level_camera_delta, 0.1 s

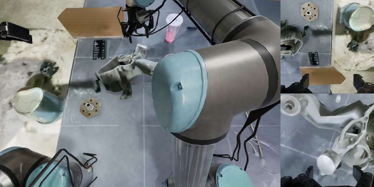R -8 589 530, 6 99 -16, -93 0 -38, 80. L -348 336 301, -2 87 49, -100 -2 -1, 87. Camera 749, 0 92 38, 100 0 0

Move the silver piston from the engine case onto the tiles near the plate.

R503504502499501500500
